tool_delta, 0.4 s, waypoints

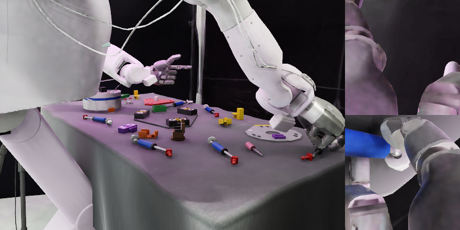R 399 256 765, 20 90 39, -74 -12 66, 23, tips -48 -82 194, -47 -112 194, -27 -78 95, -8 -80 90, 11 -87 79. L 48 76 1266, 90 -18 -40, 44 47 77, 95, tips -65 40 193, -69 156 194, -30 81 94, -8 84 90, 10 90 79. Camera 267, 0 22 98, 100 0 0

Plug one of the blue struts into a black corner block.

R501500503499500500477t503495498i502505498
